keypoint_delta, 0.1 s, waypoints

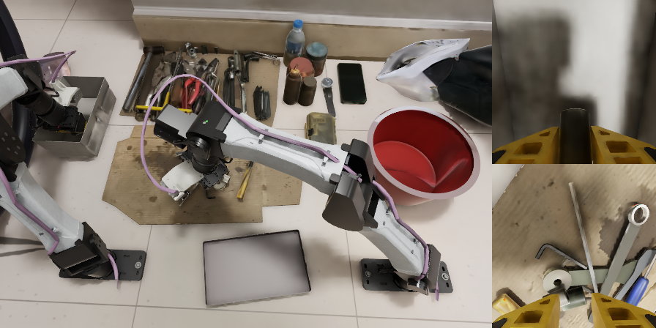R -118 616 286, -22 97 8, -66 -21 72, 22. L -512 673 466, -1 99 17, 100 2 -3, 20. Camera 722, -2 89 46, 100 2 0

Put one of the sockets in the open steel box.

R482520501496499494495501480 L497514497485500494525501493
